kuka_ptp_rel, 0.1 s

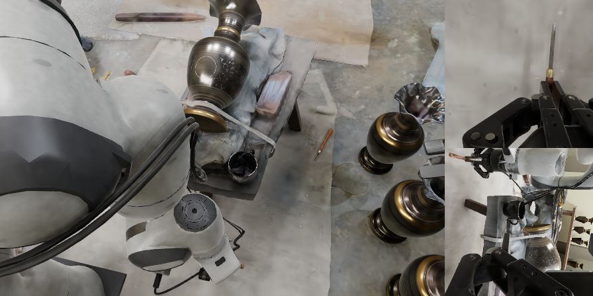R joints -12 -19 -25 -141 38 77 -51, 300 -302 470, -12 90 -42, -9 41 91, 86. L joints -54 24 -2 -165 9 191 24, 164 14 64, 0 -6 -100, 100 1 0, 9. Camera 3 -46 899, 51 11 -86, 22 -98 0

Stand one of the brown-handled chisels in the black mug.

R: GRIP(84.8)
L: PTP_REL {A1 8.00, A2 -4.55, A3 -10.70, A4 -0.33, A5 -5.02, A6 -3.92, A7 3.88}
L: GRIP(0.0)
